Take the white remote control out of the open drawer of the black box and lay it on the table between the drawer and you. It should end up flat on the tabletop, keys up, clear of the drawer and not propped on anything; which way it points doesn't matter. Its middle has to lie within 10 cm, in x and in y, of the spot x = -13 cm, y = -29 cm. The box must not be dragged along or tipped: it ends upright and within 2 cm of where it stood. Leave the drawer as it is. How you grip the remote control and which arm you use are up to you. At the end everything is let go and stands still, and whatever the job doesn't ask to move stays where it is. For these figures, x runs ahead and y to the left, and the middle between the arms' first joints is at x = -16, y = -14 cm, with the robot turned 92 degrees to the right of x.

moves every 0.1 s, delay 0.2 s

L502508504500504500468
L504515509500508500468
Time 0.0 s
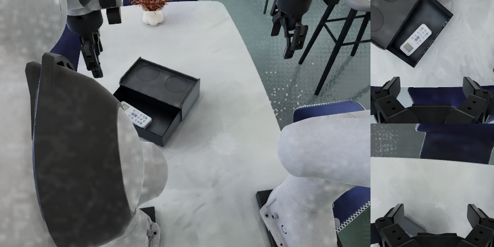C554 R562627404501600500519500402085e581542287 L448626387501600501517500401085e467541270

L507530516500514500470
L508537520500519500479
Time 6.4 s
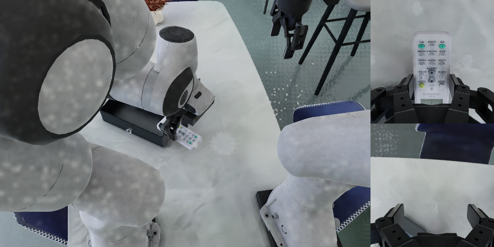C554 R562627404501600500519500402085e581542287 L499677370500600500440500420047e462534295

L522539483
L512540492
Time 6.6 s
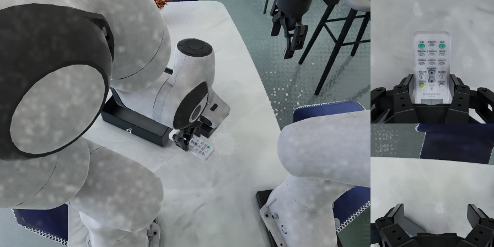C554 R562627404501600500519500402085e581542287 L507680363500600500440500420047e464534298

L503531501
L502525502
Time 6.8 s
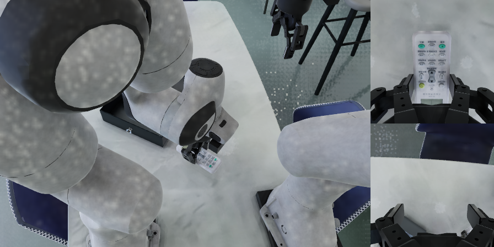C554 R562627404501600500519500402085e581542287 L511691359500600500441500419047e472534312

L502515502
L500512502
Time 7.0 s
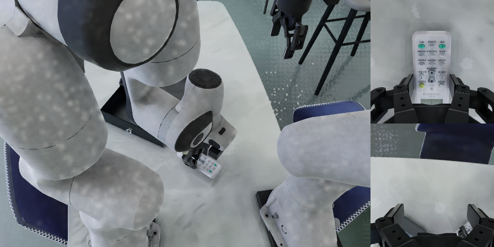C554 R562627404501600500519500402085e581542287 L512695359500600500441500419047e475535320

L500507501
L501504500
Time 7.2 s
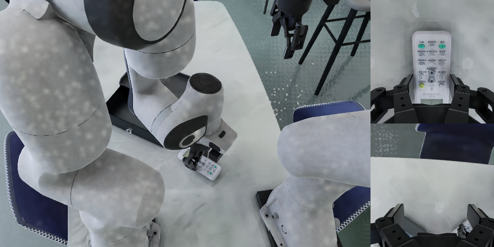C554 R562627404501600500519500402085e581542287 L512698359500600500441500419047e476537326

hold
hold
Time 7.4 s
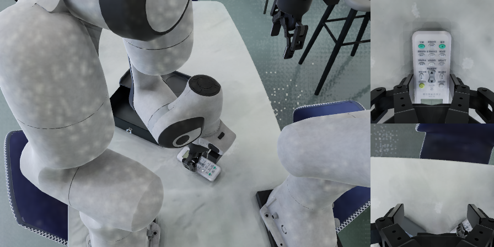C554 R562627404501600500519500402085e581542287 L512699359500600500441500419047e477538329

hold
hold
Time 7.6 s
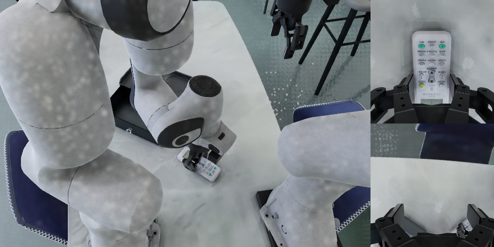C554 R562627404501600500519500402085e581542287 L512699359500600500441500419047e477538329

hold
L500501500500500500538
L500501500500500500538
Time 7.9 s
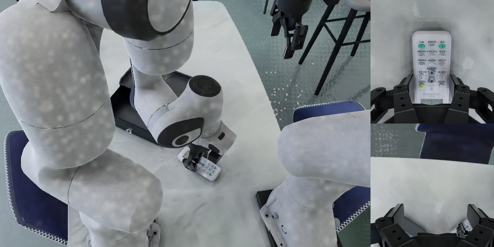C554 R562627404501600500519500402085e581542287 L512699359500600500441500419047e477538329

L500501500500500500538
L501500500500500500531
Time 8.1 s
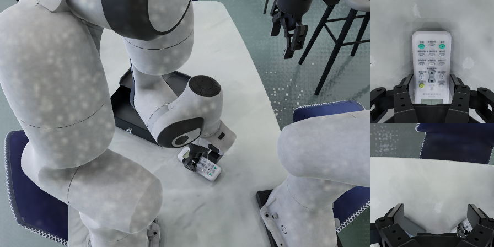C554 R562627404501600500519500402085e581542287 L512700359500600500441500419050e477538329

L500492500500500500523
L500485500500500500515
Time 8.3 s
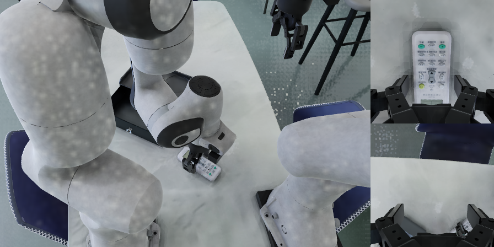C554 R562627404501600500519500402085e581542287 L512700359500600500441500420070e477538329

L497471502500500501507
L496462501
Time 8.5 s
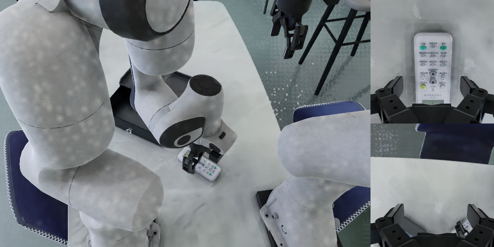C554 R562627404501600500519500402085e581542287 L512698360501600500441501419081e477537327

L497454505e473492423
L494451509
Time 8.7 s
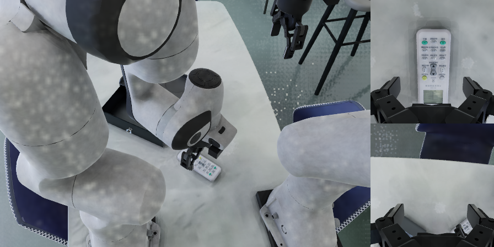C554 R562627404501600500519500402085e581542287 L511693361500600501441500419085e474535315

L489462514
L489470516
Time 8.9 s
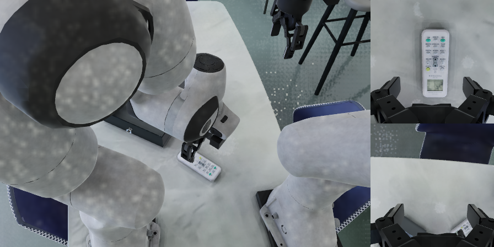C554 R562627404501600500519500402085e581542287 L511682362500600501441501419085e469534300

L492479513
L493486509
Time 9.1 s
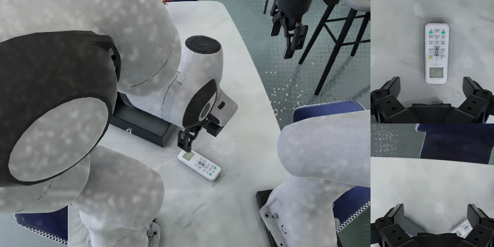C554 R562627404501600500519500402085e581542287 L509673366500600501441501419085e463534290

L496495503
L498499501
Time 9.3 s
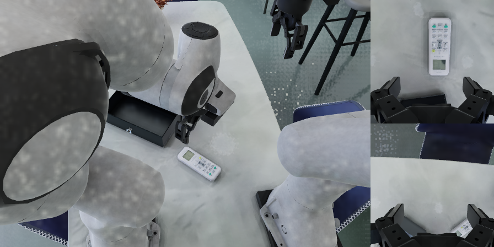C554 R562627404501600500519500402085e581542287 L507670368500600500441500419085e462535288

hold
hold
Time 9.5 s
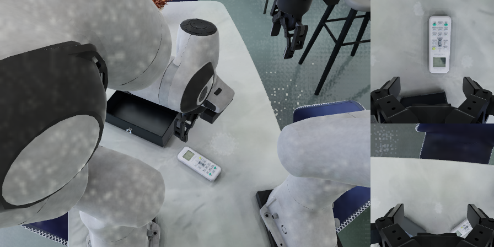C554 R562627404501600500519500402085e581542287 L507670368500600500441500419085e462535287

hold
hold
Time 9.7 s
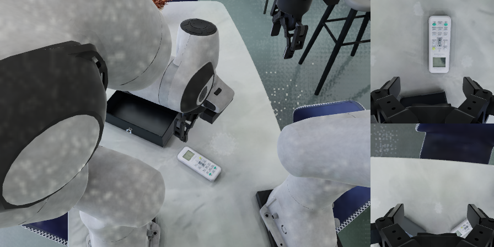C554 R562627404501600500519500402085e581542287 L507670368500600500441500419085e462535287

hold
hold
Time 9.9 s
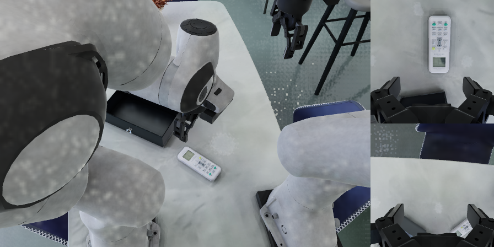C554 R562627404501600500519500402085e581542287 L507670368500600500441500419085e462535287

hold
hold
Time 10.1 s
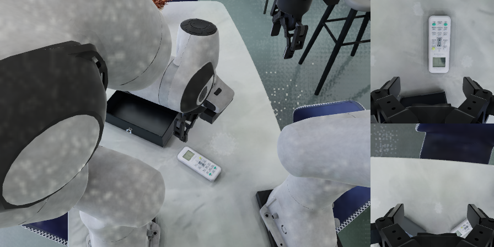C554 R562627404501600500519500402085e581542287 L507670368500600500441500419085e462535287

hold
hold
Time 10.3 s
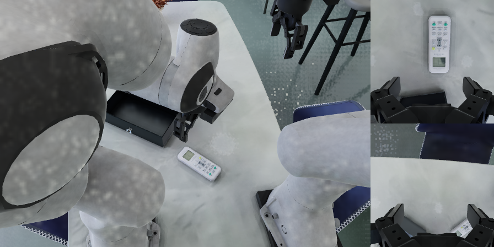C554 R562627404501600500519500402085e581542287 L507670368500600500441500419085e462535287

hold
hold
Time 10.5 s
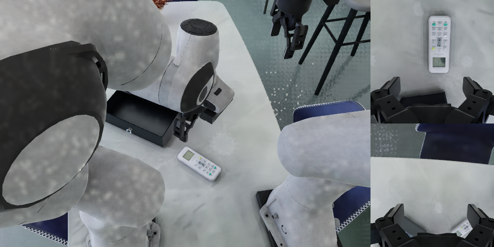C554 R562627404501600500519500402085e581542287 L507670368500600500441500419085e462535287

done
